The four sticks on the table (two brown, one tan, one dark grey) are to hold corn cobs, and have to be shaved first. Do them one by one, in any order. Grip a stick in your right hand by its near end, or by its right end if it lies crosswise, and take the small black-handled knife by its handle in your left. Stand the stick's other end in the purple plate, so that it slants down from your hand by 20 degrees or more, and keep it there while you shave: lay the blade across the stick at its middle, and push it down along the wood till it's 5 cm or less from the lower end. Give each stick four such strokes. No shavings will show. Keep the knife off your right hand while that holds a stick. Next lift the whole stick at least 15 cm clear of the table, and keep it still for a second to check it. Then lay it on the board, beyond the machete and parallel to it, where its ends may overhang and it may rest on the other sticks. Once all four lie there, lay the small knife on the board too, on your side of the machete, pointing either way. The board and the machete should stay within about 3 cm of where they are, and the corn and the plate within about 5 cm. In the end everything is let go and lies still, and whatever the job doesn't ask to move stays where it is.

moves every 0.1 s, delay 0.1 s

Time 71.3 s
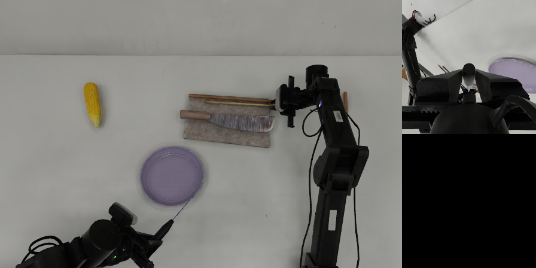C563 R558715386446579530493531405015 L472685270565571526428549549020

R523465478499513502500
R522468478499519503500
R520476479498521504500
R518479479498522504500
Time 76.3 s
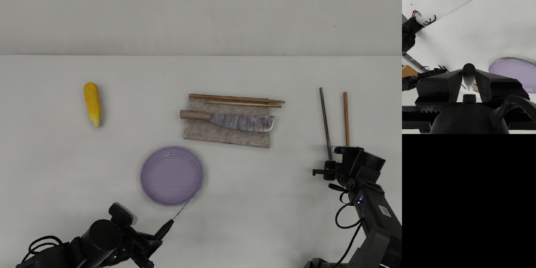C563 R601719336504580560400501506013 L472685270565571526428549549020

R500502499499500500494
R500502499499500500494
R500502499499500500494
R499489498
R499475498
R489463494498495499494
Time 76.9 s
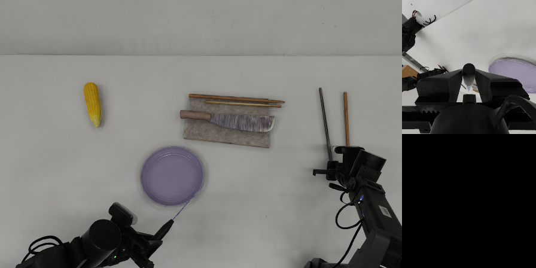C563 R601717335504580559400501506006 L472685270565571526428549549020

R478459491497489498494
R468470486495484498494
R465482483495482498494
R474492487496486499494
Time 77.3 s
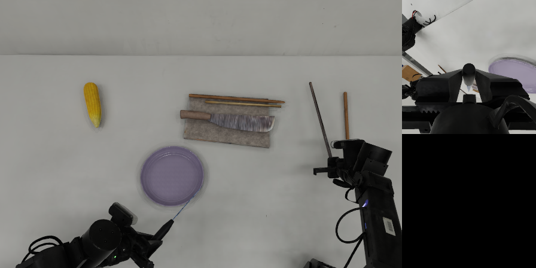C563 R594704332500582557400504493006 L472685270565571526428549549020

R474490489497486499494
R470487488497483498494
R475488491498486499494
R474489489497486499494
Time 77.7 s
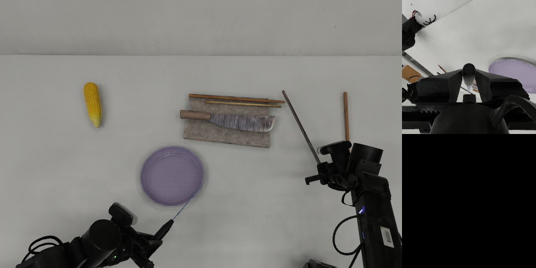C563 R584701327492585551403506475006 L472685270565571526428549549020

R469487487496484498494
R475488489498487499494
R476489488497487499494
R471488486496484498494
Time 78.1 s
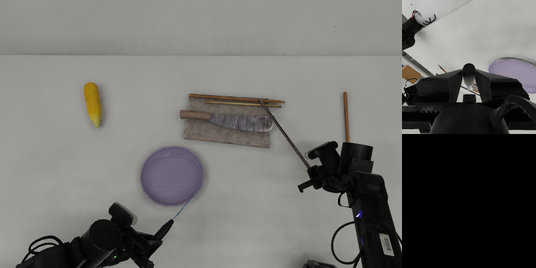C563 R574698322485588545409506458006 L472685270565571526428549549020

R476489489498487498494
R476489488497487498494
R471487486496485498494
R476489489497488499494
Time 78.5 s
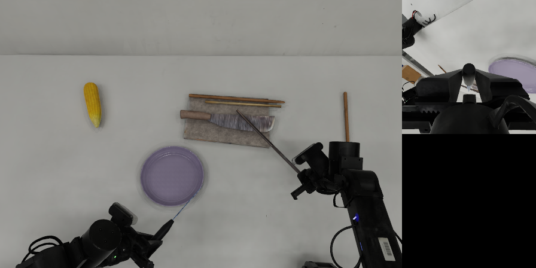C563 R565695318480590538419507442006 L472685270565571526428549549020

R477490487497487499494
R472487485497485498494
R476489488497487499494
R477490487497487498494
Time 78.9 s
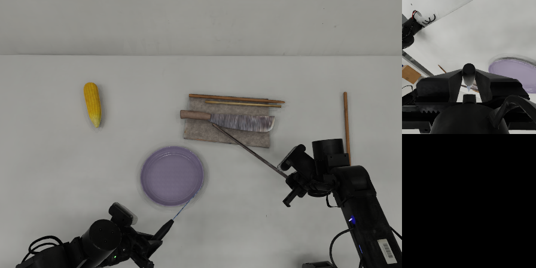C563 R555691313476592531430506428006 L472685270565571526428549549020

R472488485496485498494
R477489488497488499494
R478490488497488499494
R477490487496487498494
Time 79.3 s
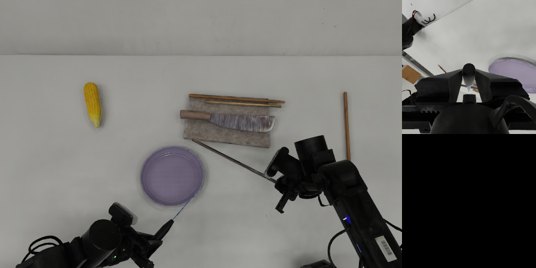C563 R546687308475594523443505418006 L472685270565571526428549549020

R477489487497487499494
R482491488497490498494
R484492490497492498494
R487494492497493499494
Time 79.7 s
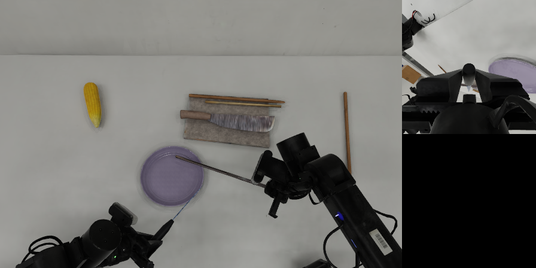C563 R538685304475596515457503410006 L472685270565571526428549549020

R489495493498495499494
R491495494499495500494
R492495494499496500494
R495496496
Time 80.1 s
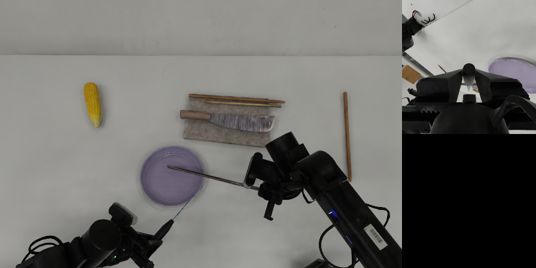C563 R535683302476596511463501407006 L472685270565571526428549549020

R497499497498498497494
R498501497497499495494
R498502497497499494494
R500501498497500494494
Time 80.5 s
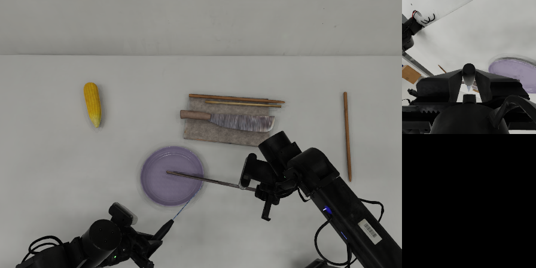C563 R534684301480598508466501406006 L472685270565571526428549549020

R500501498497501495494
R501502498497501495494
R502502497498501496494
R502501497499501497494
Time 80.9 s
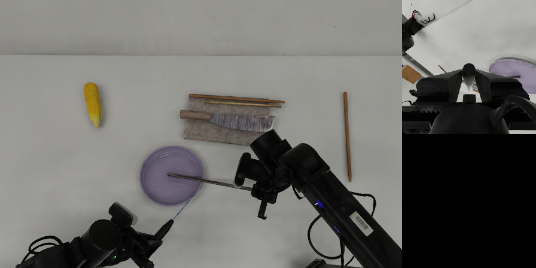C563 R533685302486599506466501406006 L472685270565571526428549549020

R502499497
R502499498
R502499498
R502500498
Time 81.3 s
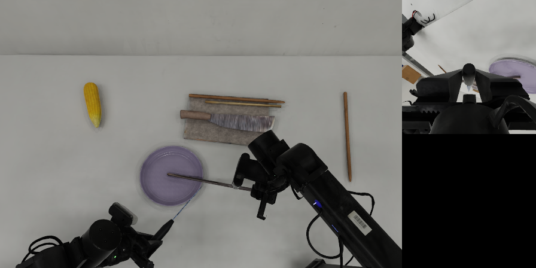C563 R533685302487599506466501406006 L472685270565571526428549549020

R502500498
R502500499
R502500499
hold
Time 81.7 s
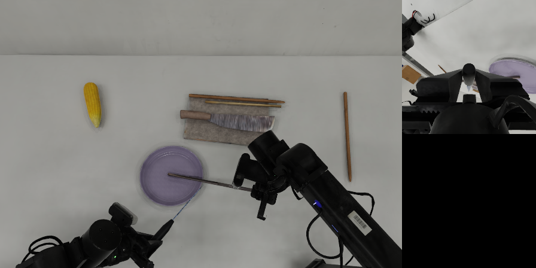C563 R533685301488599505465501406006 L472685270565571526428549549020

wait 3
L509503512500500501490
L518505523501501502490
L525505530502502503490
L518500520502503501490
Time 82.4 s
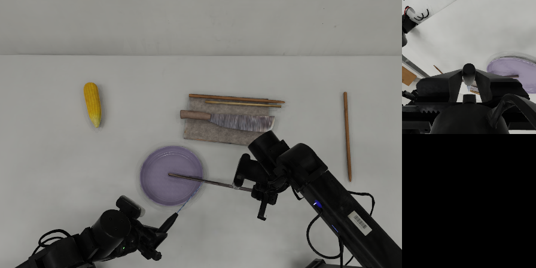C563 R533685301488599505465501406006 L475687276562573527425546548020

L519501519501503500490
L522503522499503501490
L527505527498503501490
L525508513496507503490
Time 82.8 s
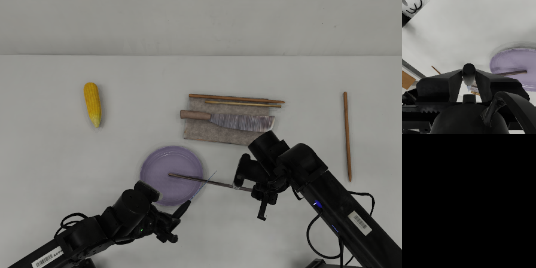C563 R533685301488599505465501406006 L483688285561575525425544549020

L523511498493511506490
L510510494494507505490
L496509496497502503490
L480515500496496503490
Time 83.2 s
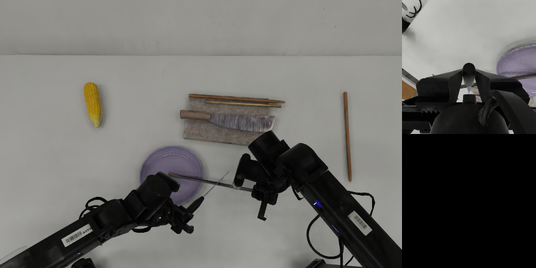C563 R534685301488599505465501406006 L489691287558580517426543552020

L470522504495492504490
L472520504496492504490
L473519505496491503490
L471520507496490503490
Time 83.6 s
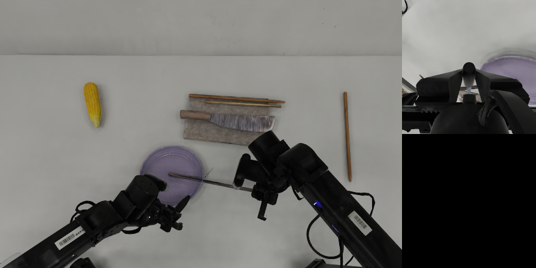C563 R534685301488599505465501406006 L480697289554582519420542543020

L475517506496491503490
L476516507496491503490
L472519509495488503490
L477516507496490503490
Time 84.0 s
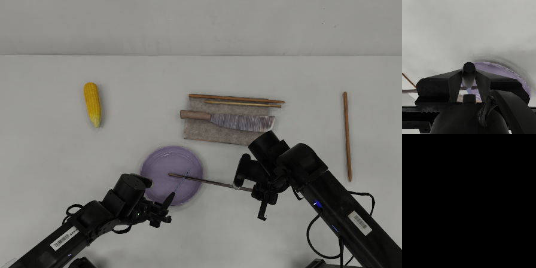C563 R534685301488599505465501406006 L470704293548585523413541529020

L487504504499494500490
L491495503502496498490
L508485496504504496490
L525479488505512496490
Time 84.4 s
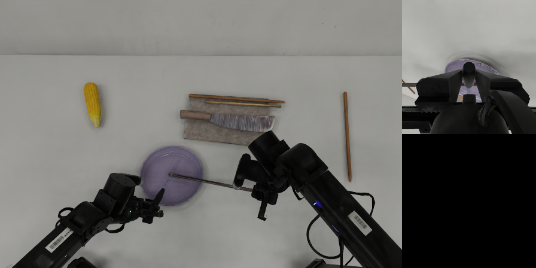C563 R534685301488599505465501406006 L466704295546584527412541523020

L535473485505516495490
L536472486505516495490
L537472487504515496490
L538472488503515496490
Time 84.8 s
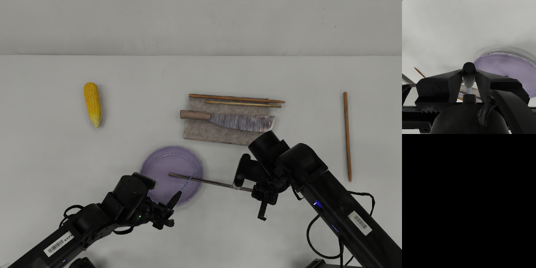C563 R534685301488599505465501406006 L478694290556580524420543542020

L532490488499512500490
L525508487495511505490
L508515492495505505490
L495510498497500503490
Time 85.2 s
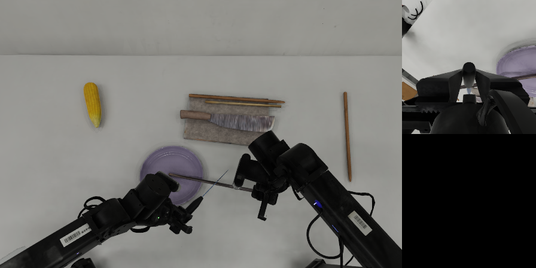C563 R534685301488599505465501406006 L489691287558580514427543553020

L480513503497495503490
L471519506496491503490
L473518505496492503490
L474518506496491503490
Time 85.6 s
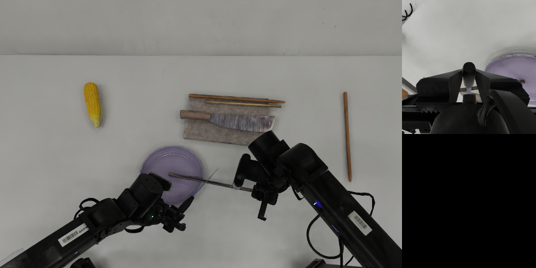C563 R534685301488599505465501406006 L482696288554583516422542546020

L472520507496490503490
L476517506496491503490
L476516507496490503490
L472518509495488503490
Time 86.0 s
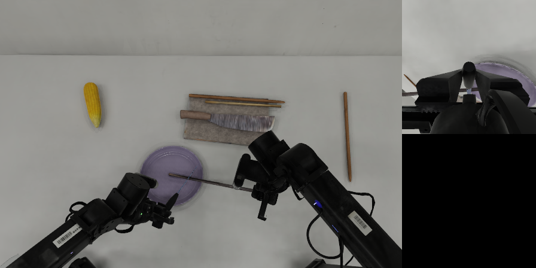C563 R534685301488599505465501406006 L473702291549585520415541534020

L477515507495490503490
L486504503499494500490
L491495502503496498490
L508485496505504496490
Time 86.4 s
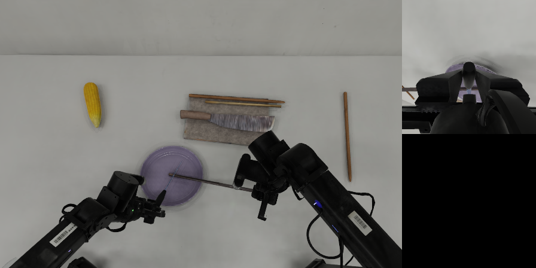C563 R534685301488599505465501406006 L466705294545586523411540523020

L524479489505512496490
L535474486505516495490
L536473486504516495490
L537473487504515496490
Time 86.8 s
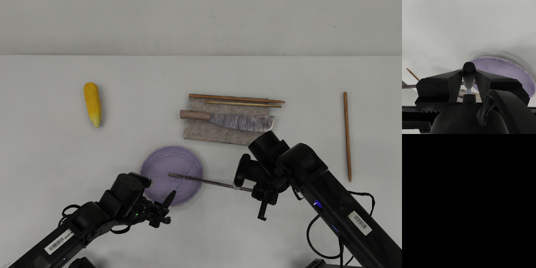C563 R534685301488599505465501406006 L474697291553582523418543538020

L539472488503515496490
L532490488499513500490
L524508487495511505490
L508514491495505505490
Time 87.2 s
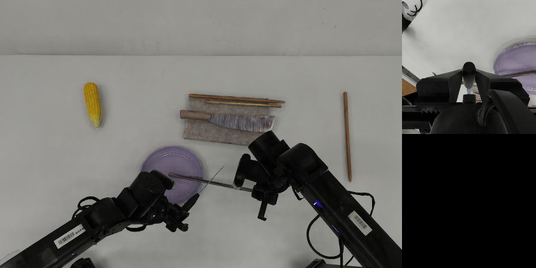C563 R534685301488599505465501406006 L488690288558580515427544552020

L495510497497500503490
L480513503497494503490
L471520507496491504490
L473518506496492503490
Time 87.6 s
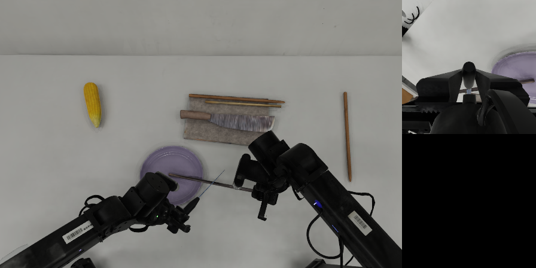C563 R534685301488599505465501406006 L485695287555583513424542549020

L473518506496491503490
L471519507496490503490
L476516506496491503490
L476517506495490503490
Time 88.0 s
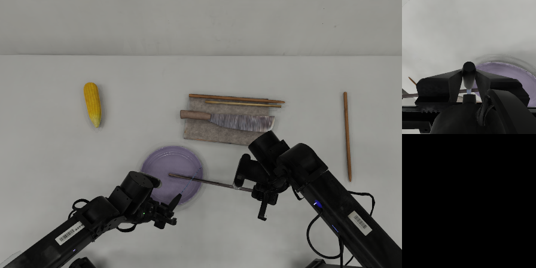C563 R534685301488599505465501406006 L475701291549585517417541537020

L472519508495488503490
L477515507495490503490
L487503504499494500490
L492495502502496498490
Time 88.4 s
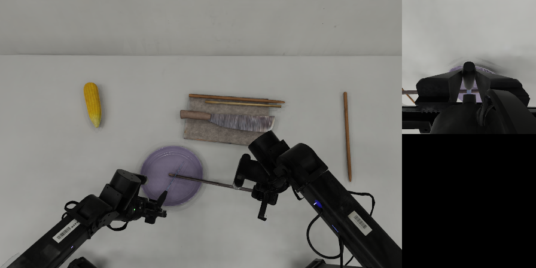C563 R534685301488599505465501406006 L466706294544588519411540523020

L508486495505504496490
L524479488505512496490
L534474486505516495490
L536473487505515495490
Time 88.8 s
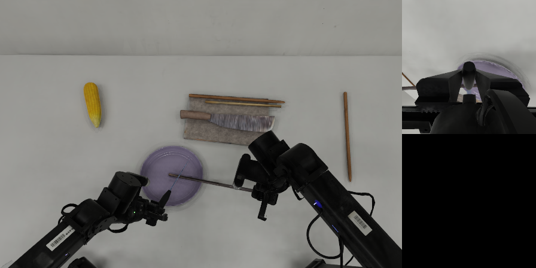C563 R534685301488599505465501406006 L471700292550584522415542533020

L537474487504515496490
L538472488503515496490
L531489489499512500490
L525507487495511504490
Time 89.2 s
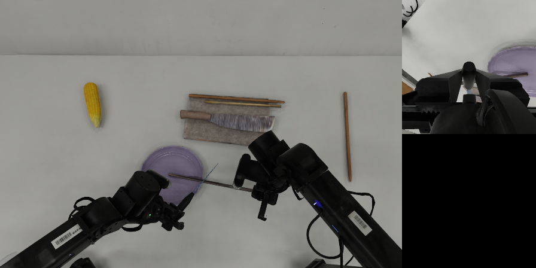C563 R534685301488599505465501406006 L485690288558580516426544551020

L508515491495505505490
L495511497497500503490
L480514503497494503490
L471520507496491504490
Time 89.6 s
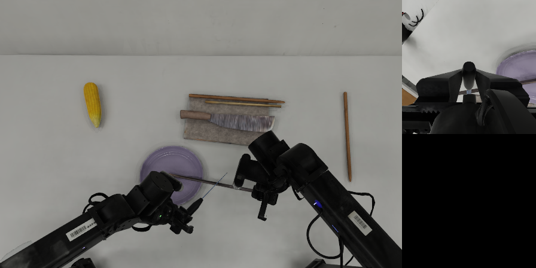C563 R534685301488599505465501406006 L487693287555583510426543552020

L473518506496492504490
L473517506496491503490
L471519507495489503490
L476516505496491503490
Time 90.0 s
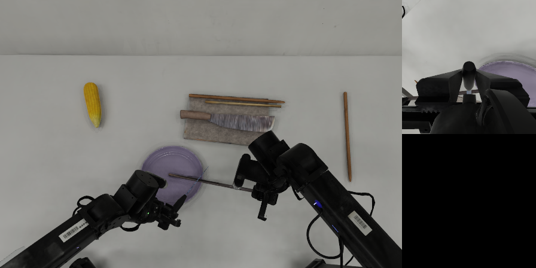C563 R534685301488599505465501406006 L477700290550585514418541540020

L476516506495490503490
L473518508495489503490
L477516507495490503490
L486504503499494500490
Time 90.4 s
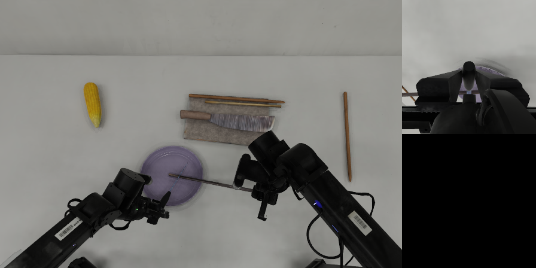C563 R534685301488599505465501406006 L468706293545588517412540526020

L491495502502496498490
L488483489507497495490
L483476476511497493490
L487484479507498495490
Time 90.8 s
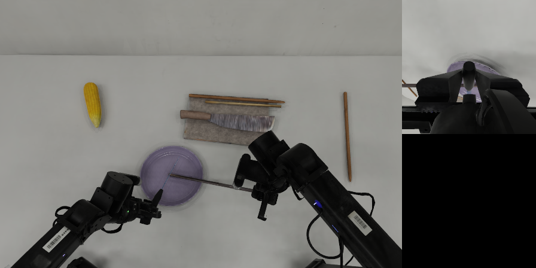C563 R534685301488599505465501406006 L464701292548584526413542524020

L494497490
L498504497
L499502498
L499502498
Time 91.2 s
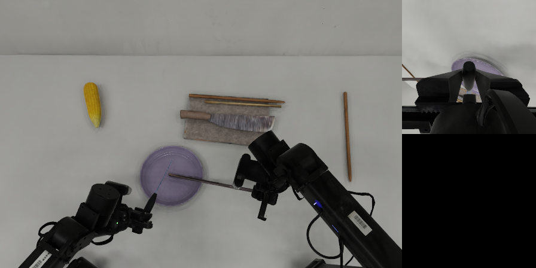C563 R534685301488599505465501406006 L461698289550581530414544525020

L499502499
L499502499
hold
hold
hold
